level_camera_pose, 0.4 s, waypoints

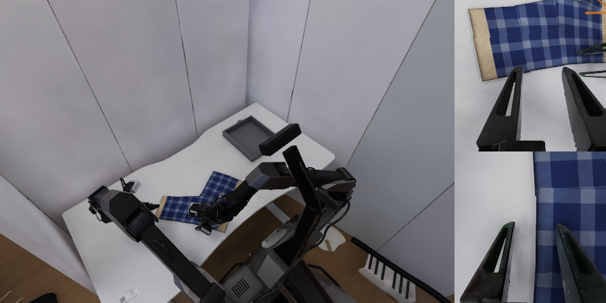R -134 997 479, -62 77 17, 28 1 96, 36. L -303 884 503, 54 65 53, 84 -43 -33, 34. Camera 1019, -1 75 66, 100 2 0
R466749370438577517528501596036 L424721376554565553584457467034

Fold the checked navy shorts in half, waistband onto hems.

R466751371439577518529500596030 L424721376554565553584458467034
